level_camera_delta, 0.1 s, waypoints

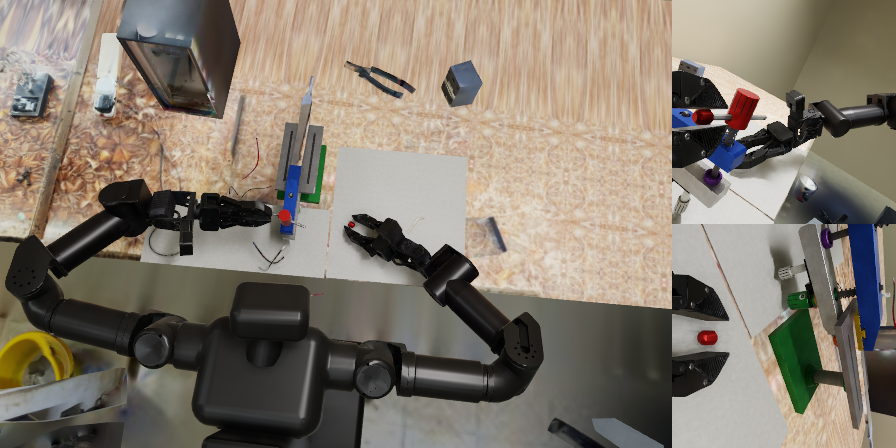R 50 1419 408, -69 49 53, 61 0 80, 33. L -171 1242 382, 98 19 1, -17 87 -47, 16. Camera 1445, 0 96 28, 100 0 0

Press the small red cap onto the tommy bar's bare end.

R501500501499501499499 L500500501500501500484
